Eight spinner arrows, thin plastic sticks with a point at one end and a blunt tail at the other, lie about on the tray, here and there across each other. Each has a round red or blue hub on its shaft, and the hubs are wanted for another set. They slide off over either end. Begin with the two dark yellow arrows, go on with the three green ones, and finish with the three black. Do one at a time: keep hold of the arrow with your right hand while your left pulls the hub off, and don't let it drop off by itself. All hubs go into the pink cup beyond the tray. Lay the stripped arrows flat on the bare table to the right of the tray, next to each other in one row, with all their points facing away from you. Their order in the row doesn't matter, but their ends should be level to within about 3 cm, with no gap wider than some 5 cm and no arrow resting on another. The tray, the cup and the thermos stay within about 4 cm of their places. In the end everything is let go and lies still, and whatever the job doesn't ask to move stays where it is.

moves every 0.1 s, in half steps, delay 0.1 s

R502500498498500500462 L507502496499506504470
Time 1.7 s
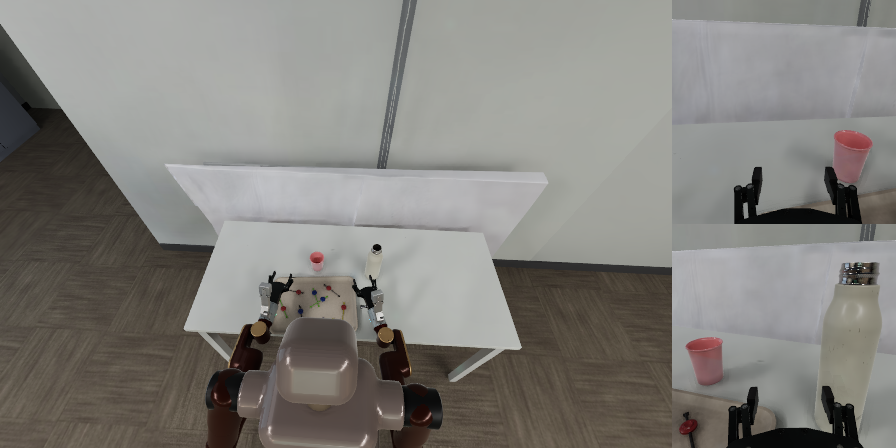C551 R533784407472498596596498528066e558773266 L448780410519505598598497481066e421771267

R503502495498500500462 L515502495500510508470
R505502493494500499474 L521504494499520516481
R508504490490502500493e527496490 L529506490498530521500
R508500490488502500500e531494490 L531504490499530525500
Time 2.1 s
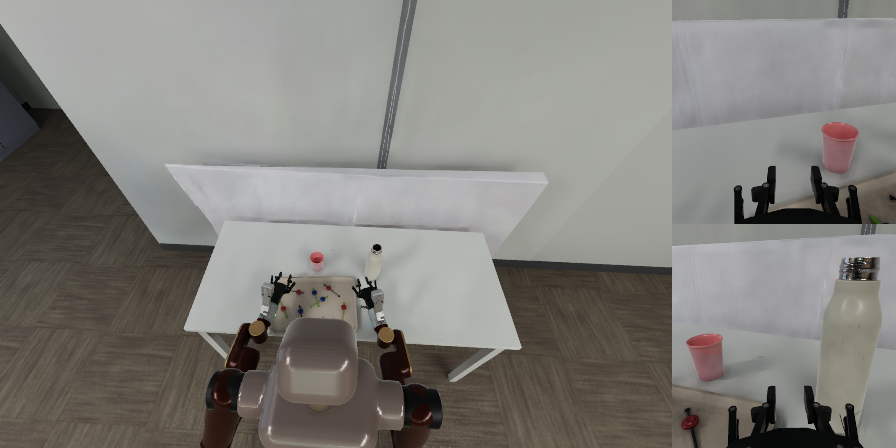C551 R534785406473501596596499527029e559773265 L452781409530508595595505470037e416770268

R503504487485500499500 L534504489499530525500
R505500487484502501500 L544504485499532523500
R509502486484502501500 L544504485499532525500
R511500485484502501500 L546506484499532525500
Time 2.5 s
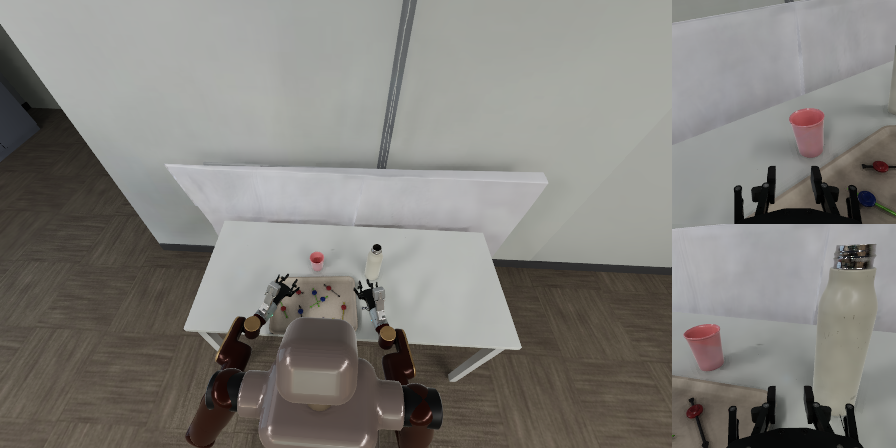C551 R535786404473512596596502526029e562772262 L459782406549516586584520449037e406766272

R513502485484502499500 L546506484499530525500
R513500485484502499500 L546506484499530523500
R513502485484502501500 L548504484499532523500
R511500485484502501500 L546506484499532525500
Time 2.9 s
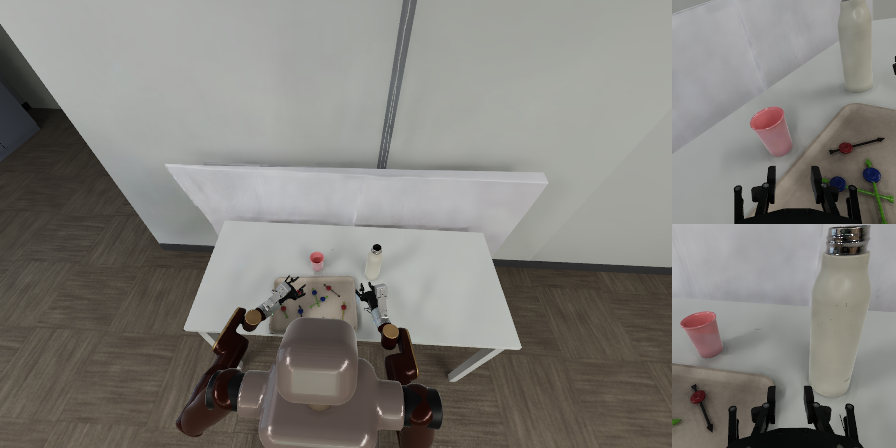C551 R537787401474525593597506525029e563772261 L469784402563527573565532431037e399763280

R511502485484502499500e514498497 L546506484499532525500
R511500485484502501500e514498499 L544508485499530523500
R509500486484502501500 L544506487499530523500
R510498490485502499500 L544508485499532525500
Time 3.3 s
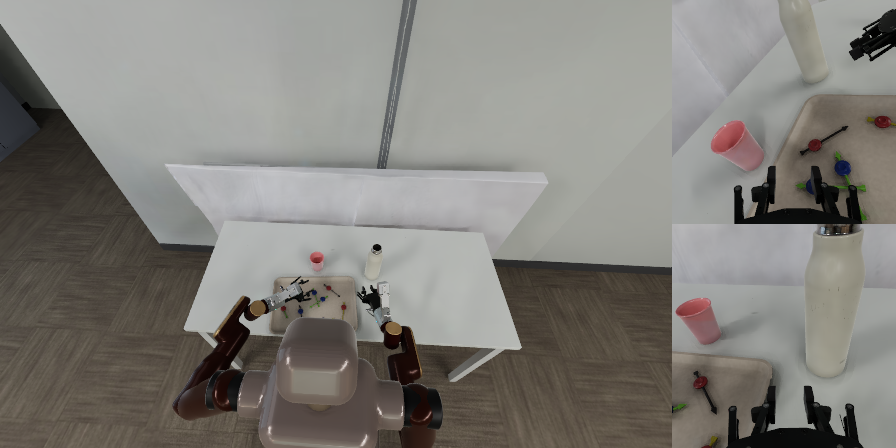C551 R539788398475537590597510523029e565772261 L478786399572540556542540418037e395760290

R511496492485502499500 L544506487499532525500
R511496492484504501500 L544506487499530525500
R509496492484504501500 L544506487499530525500
R507494493486502501500 L544506487499532523500
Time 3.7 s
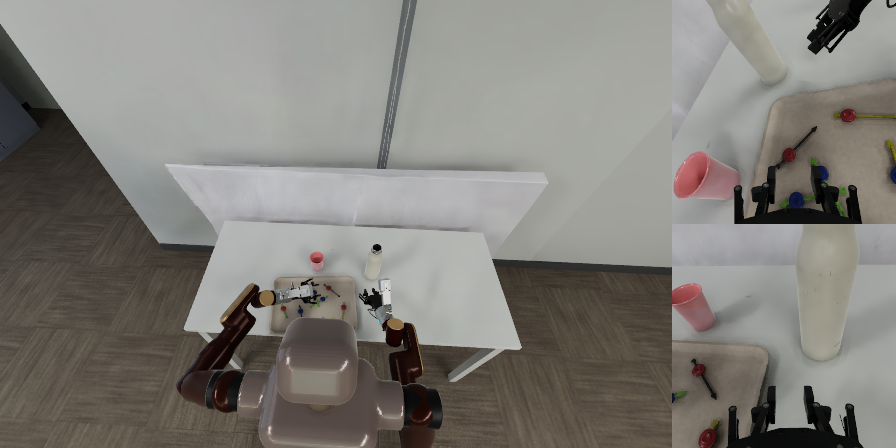C551 R541789395477548585597512520029e564772262 L487788395575554538514544411037e395758302

R509494494486502501500 L544504487499532523500
R509496494486502501500 L544504487500530522500
R507496496486502501500 L546504486500530522500
R507496496484502501500 L544508487499532523500
